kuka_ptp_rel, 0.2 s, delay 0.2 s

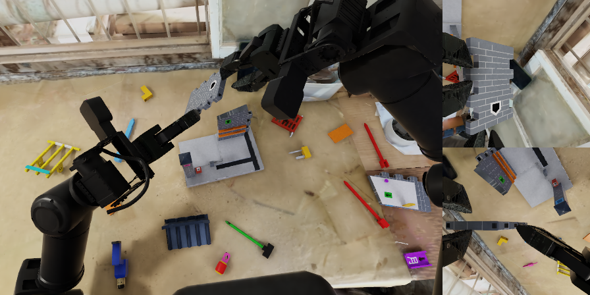R joints -76 -40 50 -103 9 -12 81, 513 -28 284, 32 51 -80, 27 76 60, 25. L joints -14 29 -5 -133 123 35 63, 471 60 213, 70 -59 -41, -7 -62 78, 20. Camera 164 16 718, 40 -3 -91, -7 -100 0

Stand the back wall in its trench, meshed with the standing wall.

R: PTP_REL {A1 -0.18, A2 0.03, A3 0.21, A4 0.48, A5 -0.55, A6 -0.11, A7 -0.11}
R: GRIP(25.0)
L: GRIP(4.6)
